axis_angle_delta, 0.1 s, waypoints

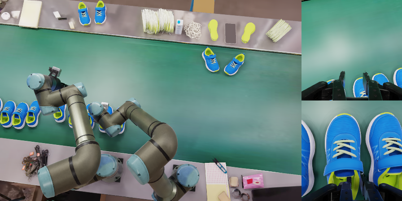R 257 270 27, 0 -5 -100, -2 -100 5, 18. L 399 509 229, 33 -9 -94, -26 -97 0, 35. Camera -132 -39 1714, 32 4 -95, 12 -99 0

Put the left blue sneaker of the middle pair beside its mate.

right position: 0.0 0.0 0.1; rotation: -0.63 0.57 0.53 0.5; gripper: 2.4
left position: 0.0 0.0 0.0; rotation: 0.05 -0.64 -0.76 0.5; gripper: 3.6
